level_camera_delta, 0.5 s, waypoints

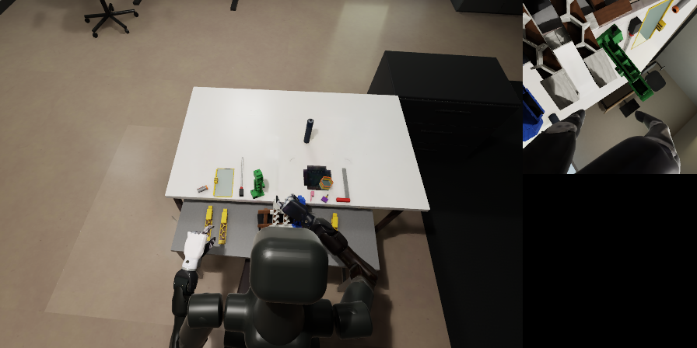R 103 1121 569, -39 43 81, -81 -58 -8, 56, tips -9 75 175, -10 145 187, -17 88 124, -37 96 123, -56 103 119. L -189 1118 410, 48 53 70, -6 -77 63, 44, tips -11 89 166, -12 156 169, 6 108 114, 22 106 114, 43 109 112. Camera 1281, 1 85 53, 100 -1 0

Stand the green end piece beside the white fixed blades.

R419495568533484439506t500500500i500500500 L498499499500500500506t500500500i500500500
